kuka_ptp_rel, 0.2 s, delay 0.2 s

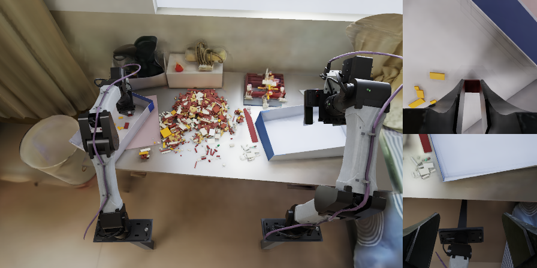R joints -12 86 110 -87 -4 -9, 274 -361 311, 47 -3 -88, -4 -100 1, 87. L joints 5 138 118 -49 -4 -8, 522 359 32, 36 9 -93, 23 -97 -1, 20. Camera -152 -1 960, 51 2 -86, 0 -100 -2

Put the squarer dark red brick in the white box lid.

L: PTP_REL {A1 -0.01, A2 -0.08, A3 -0.06, A4 0.12, A5 0.00, A6 0.00}
L: GRIP(32.5)
